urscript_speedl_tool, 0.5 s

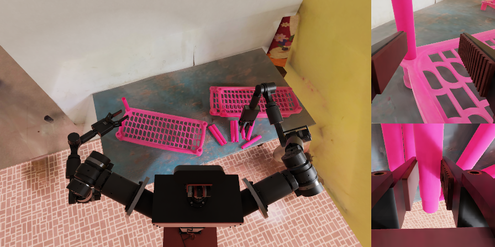R 401 1330 661, -7 97 -25, 100 7 1, 22. L -422 1266 751, 62 26 74, 76 -1 -65, 55. Camera 1408, 0 88 47, 100 0 0

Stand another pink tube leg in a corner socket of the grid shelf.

speedl(in_tool([-0.088, -0.179, -0.036, 0.69, 0.15, -1.08]), a=5) # right
rq_move(206) # right
speedl(in_tool([0.084, 0.223, 0.126, -0.24, -0.01, 0.06]), a=5) # left
rq_move(76) # left
